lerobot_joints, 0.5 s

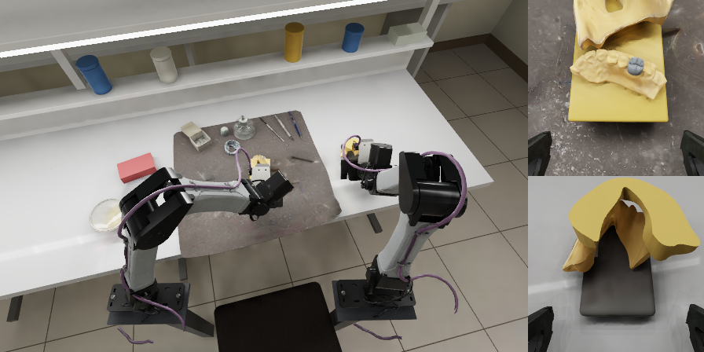R joints -7 107 39 26 -8 -6, 425 -336 25, 75 5 -66, 6 -100 0, 89. L joints -57 115 68 -21 -33 -49, 310 1 43, 63 2 -77, -1 -100 -3, 90. Camera -150 -22 861, 54 1 -84, -1 -100 -2
{"right_j1.pos": -6.7, "right_j2.pos": 106.8, "right_j3.pos": 39.2, "right_j4.pos": 25.9, "right_j5.pos": -7.5, "right_j6.pos": -6.4, "right_grip.pos": 100, "left_j1.pos": -57.0, "left_j2.pos": 114.7, "left_j3.pos": 68.4, "left_j4.pos": -20.7, "left_j5.pos": -33.0, "left_j6.pos": -49.1, "left_grip.pos": 100}

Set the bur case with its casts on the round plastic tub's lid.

{"right_j1.pos": -5.7, "right_j2.pos": 112.2, "right_j3.pos": 42.6, "right_j4.pos": 28.8, "right_j5.pos": -6.3, "right_j6.pos": -5.5, "right_grip.pos": 100, "left_j1.pos": -53.5, "left_j2.pos": 119.0, "left_j3.pos": 68.6, "left_j4.pos": -12.8, "left_j5.pos": -30.1, "left_j6.pos": -44.5, "left_grip.pos": 100}
